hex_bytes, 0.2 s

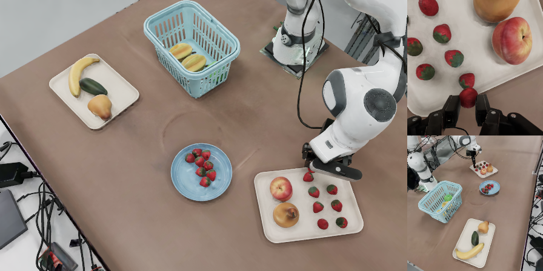R 343 888 350, -5 100 2, -96 -5 27, 21. Camera 966, 0 89 45, 100 0 0

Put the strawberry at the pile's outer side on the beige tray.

7E67238387EF84873CFFF
